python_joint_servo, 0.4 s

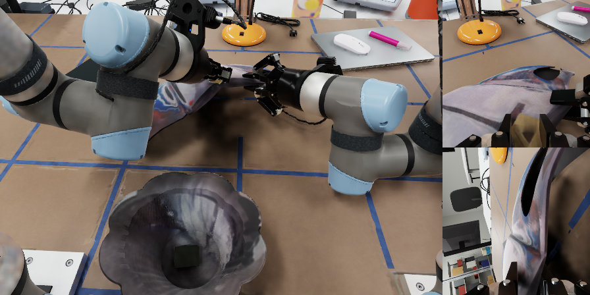R joints 99 -45 134 -245 -57 84, 507 -15 87, 67 66 -34, -33 -15 -93, 22. L joints -106 -112 -140 33 79 6, 487 53 119, 70 -37 -61, -46 -89 1, 30. Camera -68 11 481, 68 5 -73, 6 -100 -1
right.servo_j([1.724, -0.792, 2.337, -4.285, -0.990, 1.466])
right.gripper.move(0.022)
left.servo_j([-1.844, -1.947, -2.437, 0.568, 1.387, 0.103])
left.gripper.move(0.030)

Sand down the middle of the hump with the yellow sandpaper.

right.gripper.move(0.000)
left.servo_j([-1.815, -1.951, -2.429, 0.556, 1.364, 0.127])
left.gripper.move(0.000)
